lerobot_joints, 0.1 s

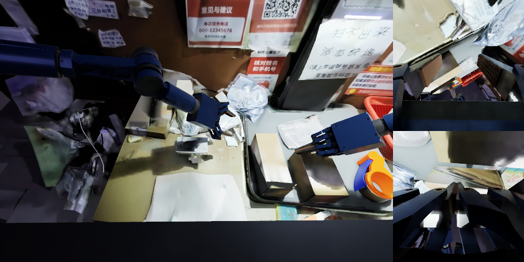R joints -17 -20 -136 -44 -40 -81, 320 -328 153, 14 60 -79, -99 2 -16, 0. L joints -1 71 -81 90 -29 37, 423 -119 151, 21 -67 -71, 84 -24 48, 61. Torso joints 37. Base. Head 0 53. Camera 23 1 648, 60 -1 -80, -1 -100 0
{"right_j1.pos": -16.8, "right_j2.pos": -20.0, "right_j3.pos": -135.6, "right_j4.pos": -44.4, "right_j5.pos": -40.4, "right_j6.pos": -80.5, "right_grip.pos": 0, "left_j1.pos": -0.5, "left_j2.pos": 70.6, "left_j3.pos": -81.2, "left_j4.pos": 89.5, "left_j5.pos": -28.7, "left_j6.pos": 37.0, "left_grip.pos": 81, "t1.pos": 36.5, "forward.pos": 0.0, "left.pos": 0.0, "turn_left.pos": 0.0, "pan.pos": -0.1, "tilt.pos": 52.9}

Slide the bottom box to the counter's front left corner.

{"right_j1.pos": -16.8, "right_j2.pos": -20.0, "right_j3.pos": -135.6, "right_j4.pos": -44.4, "right_j5.pos": -40.4, "right_j6.pos": -80.5, "right_grip.pos": 0, "left_j1.pos": -0.3, "left_j2.pos": 66.4, "left_j3.pos": -81.7, "left_j4.pos": 90.8, "left_j5.pos": -29.3, "left_j6.pos": 48.0, "left_grip.pos": 79, "t1.pos": 36.5, "forward.pos": -0.2, "left.pos": -0.2, "turn_left.pos": 0.0, "pan.pos": 0.0, "tilt.pos": 52.9}
